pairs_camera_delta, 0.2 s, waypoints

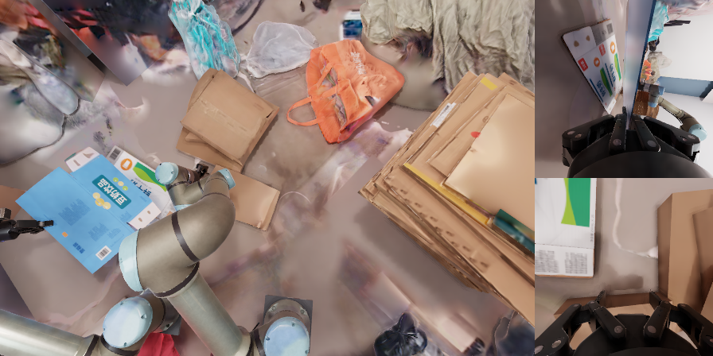R -285 19 1267, 18 10 98, 45 -89 1, 87. L -838 177 1108, 95 -14 28, 21 -37 -91, 6. Camera 1255, -6 -24 -97

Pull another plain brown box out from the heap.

R: position x=-4 y=-6 z=-18 rotation rx=-0.1 ry=-0.5 rz=-0.3 grip=+1 | L: position x=+14 y=-7 z=+15 rotation rx=+0.4 ry=+2.3 rz=-1.8 grip=-6
